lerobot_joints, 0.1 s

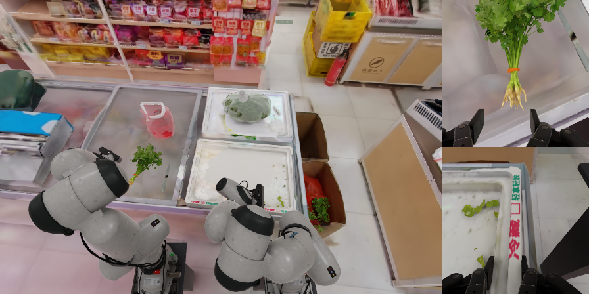R joints -63 -40 120 -157 21 140 126, 248 -220 53, -6 -64 -77, -100 9 0, 37. L joints 43 -1 -7 -149 -30 151 91, 385 550 169, 23 -13 -97, -50 -87 0, 61. Camera -151 -2 1255, 55 1 -83, 0 -100 -1
{"right_j1.pos": -63.5, "right_j2.pos": -40.1, "right_j3.pos": 119.8, "right_j4.pos": -156.8, "right_j5.pos": 21.3, "right_j6.pos": 139.7, "right_j7.pos": 125.6, "right_grip.pos": 41, "left_j1.pos": 43.5, "left_j2.pos": -1.2, "left_j3.pos": -7.4, "left_j4.pos": -149.4, "left_j5.pos": -29.7, "left_j6.pos": 151.3, "left_j7.pos": 91.5, "left_grip.pos": 69}

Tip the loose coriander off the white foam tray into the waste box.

{"right_j1.pos": -65.1, "right_j2.pos": -40.5, "right_j3.pos": 121.6, "right_j4.pos": -156.4, "right_j5.pos": 21.9, "right_j6.pos": 140.5, "right_j7.pos": 125.3, "right_grip.pos": 0, "left_j1.pos": 43.5, "left_j2.pos": -1.2, "left_j3.pos": -7.4, "left_j4.pos": -149.4, "left_j5.pos": -29.7, "left_j6.pos": 151.3, "left_j7.pos": 91.5, "left_grip.pos": 69}
